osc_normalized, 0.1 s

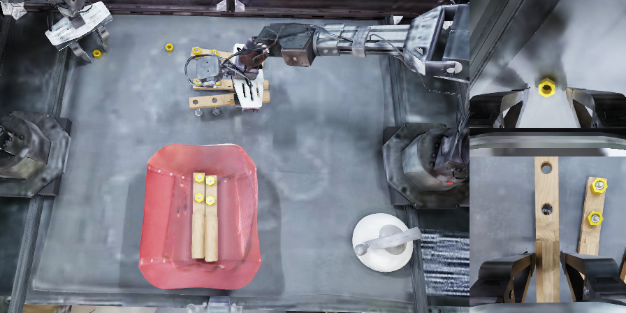R 144 -25 60, -4 25 -97, 99 12 0, 26. L 286 345 16, 0 -1 -100, 62 -78 0, 41. Camera -246 -27 831, 30 1 -95, 3 -100 0

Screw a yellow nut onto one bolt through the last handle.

[0.003, 0.001, 0.001, 0.000, 0.000, 0.000, 1.00, 0.000, 0.000, 0.000, 0.000, 0.000, 0.000, -0.34]
